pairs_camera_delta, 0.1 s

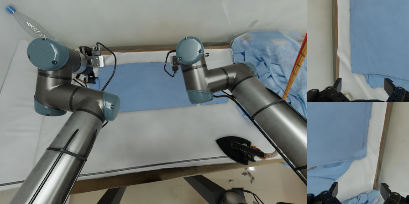R 205 -192 650, 34 -16 93, -5 -99 -15, 87. L -275 -159 613, -8 -15 99, 5 99 15, 87. Camera 782, 5 -29 -96

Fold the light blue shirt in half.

R: position x=+1 y=+3 z=-3 rotation rx=-0.2 ry=+0.1 rz=+0.0 grip=+1 | L: position x=+2 y=+4 z=-3 rotation rx=-0.2 ry=-0.1 rz=+0.0 grip=+1
